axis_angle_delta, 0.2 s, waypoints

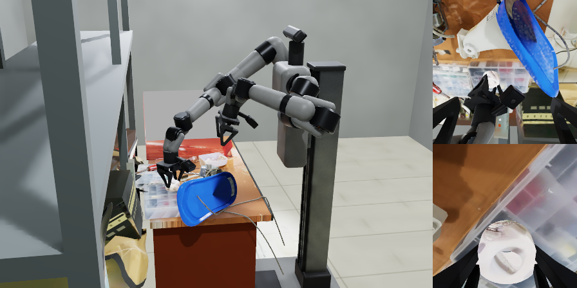R 484 160 79, -2 3 -100, 70 71 0, 47. L 300 199 268, 30 0 -95, -5 100 -1, 89. Camera 465 1805 836, -8 -94 -34, -100 9 0

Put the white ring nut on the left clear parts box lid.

right position: 0.0 0.0 0.0; gripper: 0.2
